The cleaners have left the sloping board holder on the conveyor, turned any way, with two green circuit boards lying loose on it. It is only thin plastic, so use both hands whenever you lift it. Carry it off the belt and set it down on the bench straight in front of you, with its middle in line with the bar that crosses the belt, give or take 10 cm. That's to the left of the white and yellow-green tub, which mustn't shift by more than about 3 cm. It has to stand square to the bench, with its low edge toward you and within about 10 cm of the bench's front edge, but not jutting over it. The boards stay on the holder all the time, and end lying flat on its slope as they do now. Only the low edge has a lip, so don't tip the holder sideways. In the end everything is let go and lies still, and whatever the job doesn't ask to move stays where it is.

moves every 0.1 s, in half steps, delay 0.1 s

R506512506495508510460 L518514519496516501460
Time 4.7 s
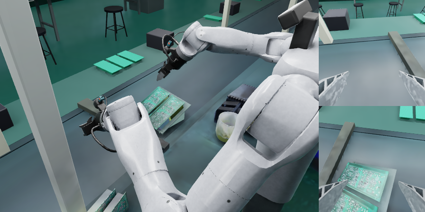C535 R508641504448581528549502587082e620598482 L448647427445559559572499569083e515622319

R511522513490514520460 L535528538495530504460
R525534521487516524460 L540536545493536505460
R529534521485518524474 L542536546491536505460e465468504
R532536525485516522487 L540532545493536505462e465470510
R532536525483514523500 L542532545494536506478
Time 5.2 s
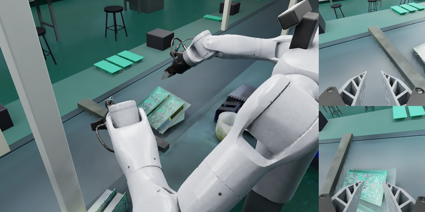C535 R510645507437573527557519580029e628600480 L457653437459560569587503550023e510618319

R524526519490510512500 L522520526495520504500
R526528520489510510500 L527520528495522504500
R522524520484512521500 L538524542496532506500
R525526521490510512500 L527520528497520503500
R524528519487508511500 L525520529497520503500
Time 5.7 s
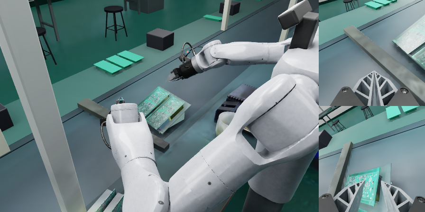C535 R515652512427564525559540570026e638600478 L466660447477562575597509523000e505614324

R520524520480510522500 L538526542496532506500
R523524522487508511500 L528520530497522503500
R523526517487506511500e514496497 L523518530498520505500
R517522517480508520500 L536526540498530507500
R527538522475510520500 L543534548498536505500
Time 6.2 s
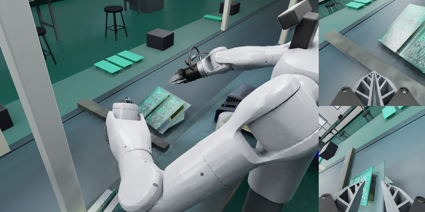C535 R518656515419555520554559560026e642601476 L474665455491563577599513501000e502612332

R521536518474510522500 L538536548496538506500
R513530512473508520500 L533536544496536508500
R508528506474506518500 L527530539498532507500
R503518503483504512500 L518522526498520505500
R499516498484502510500 L512520521498518505500
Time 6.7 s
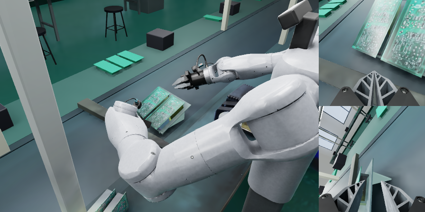C535 R522663518411543515546579541026e642604474 L483673465511564576594518471000e501611346

R494510496483502512500 L514520521499520504500
R495510498486502509500 L509518518499516503500
R495510498488502508500 L508514516499512503500
R496504499493502505500 L503508509499506503500
R497506497493500505500 L505508507501506502500
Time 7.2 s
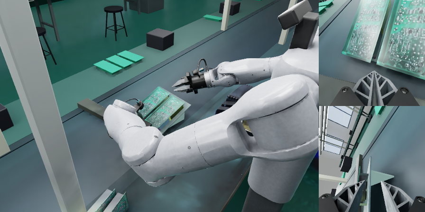C535 R521665518408538512539587531026e640608473 L486677470519565573589520459000e502609355

R494502496493500505500 L505510507501510502500
R494504496491502505500 L505514509499510503500
R492502494491500505500 L503512509499510503500
R494506494491500505500 L505510509499510503500
R495502498495502504500 L502506506
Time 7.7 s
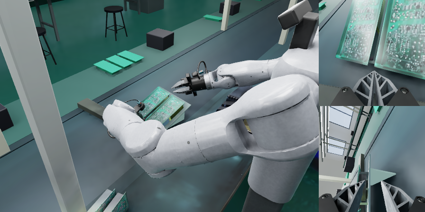C535 R520666517407535509536590525026e639609472 L487680472524566572585522452000e503609360

hold
hold
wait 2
R491502493 L502510506
R485504486 L505520513
R479506482500498500500 L508524516
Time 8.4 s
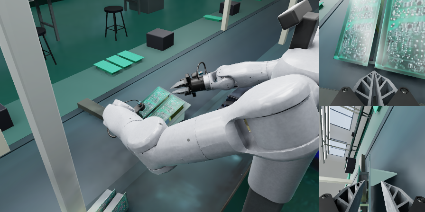C535 R519667516406534510535591523026e638610472 L487681473525566571584522450000e504609363

R479506484 L508520516
R483506487 L507516513
R491504493 L503510508
R492504494 L502508506
R490504495 L501508508
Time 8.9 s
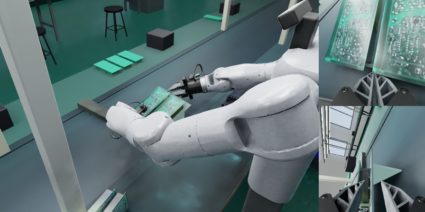C535 R516668513406534509535591523026e636612471 L489685476525566571584522450000e507609369

R487504492500498500500 L504508511
R487506492 L503508509
R489504493 L505508509499500498500
R494504496500498500474 L502504506
R497502499502500499474
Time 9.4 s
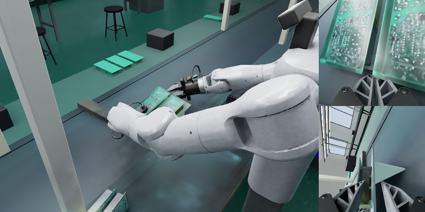C535 R513669511406534508535591524020e634613471 L490688478525566571584522450000e510609373

R497500499501500502486
R497498499501500502490
R497498499500498500490
R497496499500498500490
R497496499
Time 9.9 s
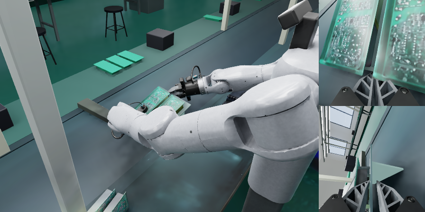C535 R513669512406534508535591524011e634613471 L489687478525566571584521450000e510609374

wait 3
R500498500
R499500498 L501500502503498501500
R498502494 L504498505
R495504493 L505500502
R495506491 L504498505
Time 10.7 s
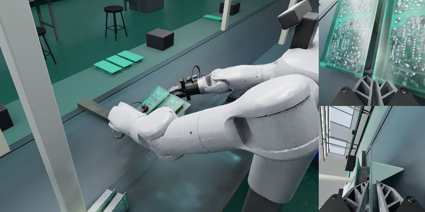C535 R513669511406534508535591524011e634613471 L490687479525565571584522451000e510609373

R494506489 L502498506
R493502487499500503490 L505490507
R493496486499500504490 L507484508
R493492481500498506490 L509478507
R493486479500496506490 L514472510504500499500
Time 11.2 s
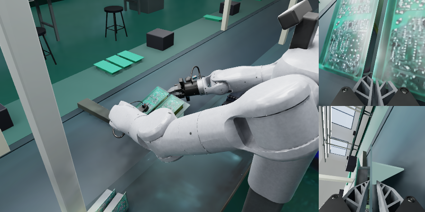C535 R512669511406532509533591525011e634614470 L490687478523567570585521451000e509609372

R493486479498494507490 L520470508503498497500
R492486477498492507490 L524468506505498496500
R494490477499492504490 L525466506507500495500
R493490475499492503490 L527466505507500495500
R493494479499494503490 L523470511508500497500
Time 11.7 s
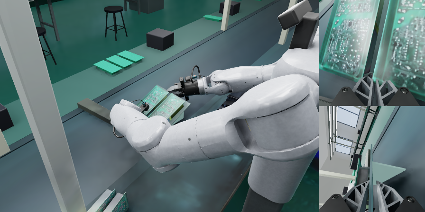C535 R511665508404527506528592526010e634614470 L491684475521568570587520454000e506610365

R493498481 L521474518508502497500
R494502483 L520478520506504498500
R493502481 L520478520506504498500
R493502481 L521478522508504497500
R493502481 L518478521508504497500
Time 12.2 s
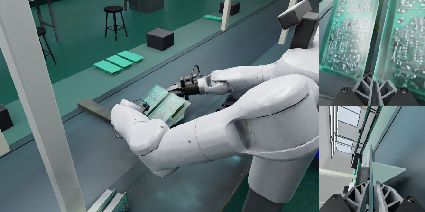C535 R511665508404527505527592527010e634614470 L491684475521568570587520455000e505610363

R493502481 L518476521506504498500
R493502481 L518476521506502498500
R494502483 L519476523508502497500
R494504483 L521476522508504497500
R494504483 L520476520508504497500
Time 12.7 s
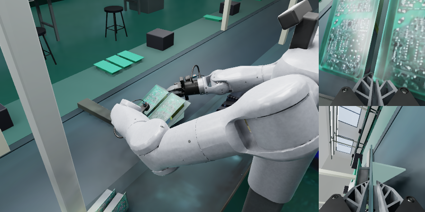C535 R511665508404527505527592527010e634613471 L491684474521568570587519455000e505611361

R494502483 L518476521508504499500
R493490469496488499490 L527464503511500494500
R491476457493478498490 L533452486514498491500
R490470442496472499490 L540448469511494490500
R490470436498470501490 L543448459507488489500
R494482447498478501490 L535458475507494491500
R494486447496478501490 L535462475508494493500
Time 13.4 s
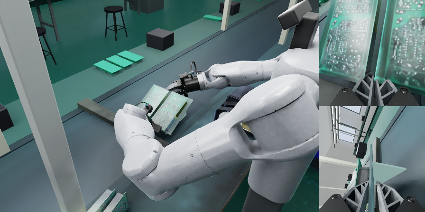C535 R510659500404527489523593530011e634611473 L496679465520566573592514462000e502613346

R493488434496472501490 L539462461507488489500
R494492443497476499490 L537464468506490492500
R494496443497478499490 L535466468506490492500
R493494432499472498490 L538466459507486489500
R494498441499476496490 L533470467507490491500
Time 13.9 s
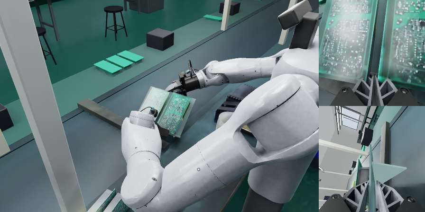C535 R509655490408527471517593534011e632609474 L502676453516565574596507473000e504614331

R494500441497476497490 L533472467506490494500
R494498430497472499490 L536470459506486492500
R495502440497478499490 L532474470506490492500
R495502440499478496490 L532474470507490491500
R496500429499472496490 L535472460507484491500
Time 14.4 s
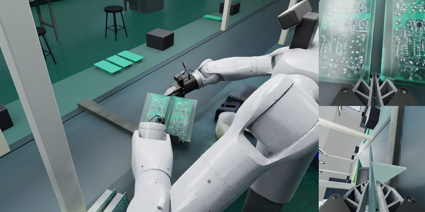C535 R508654478416529455512592537011e628609475 L509675441512564576599499484000e508614316

R497504439499478498490 L528476471506490494500
R497504439499476498490 L528476471506490494500
R500504428499470498490e465486510 L533474463507484491500
R498506441499478496490e472484512 L527476473506488494500
R500506441499478496490 L526478472506488494500
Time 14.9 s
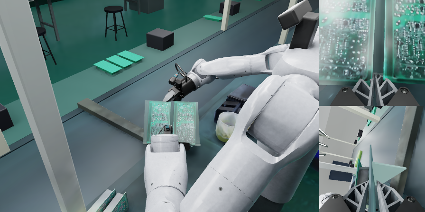C535 R507653465427530439505592540011e622607477 L517674429508564577600491497000e512611304

R500502428499472498490 L531476463507482491500
R502508440499478496490 L525480474506490494500
R502508440501478496490 L523482475507490495500
R503506427501472497490e460484506 L526478467508482493500
R504510439499478498490e467482508 L522482477506488494500
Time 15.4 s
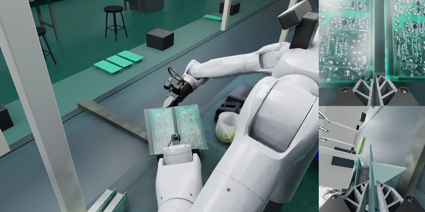C535 R507653452440532426498591541011e616606477 L524674418503563578598484509000e516606296

R504510441499478498490 L522482479506490494500
R504508428499472498490 L523480470508482493500
R505510437499478498490 L522484477507488495500
R507512436499478498490 L524486477506488494500
R508512427499472498490e449486495 L528486471507484491500
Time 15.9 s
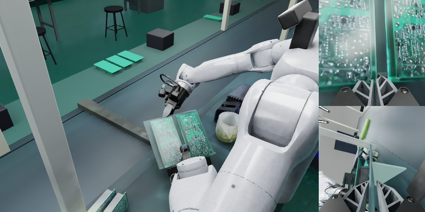C535 R508654439455532417491591541011e607604477 L530675409499562578595477520000e519600289

R507514436499478496490e454482497 L524488477506488494500
R507514438499478498490 L522490479506488494500
R510514428499472498490 L525490474508484493500
R509516437499478498490 L522492477504488494500
R509518437499478498490 L520494480504488494500
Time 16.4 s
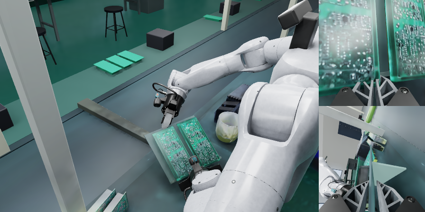C535 R509655426471532410483591538011e597602476 L537677401494561579590469530000e521596285

R513518429499474498490e445492477 L524496477508484493500
R511518436499478498490e451490482 L520498480506488494500
R514520438500478500490 L517500481506488494500
R514522433500476500490 L516504479507484495500
R514522438501478497490 L515506482505488496500
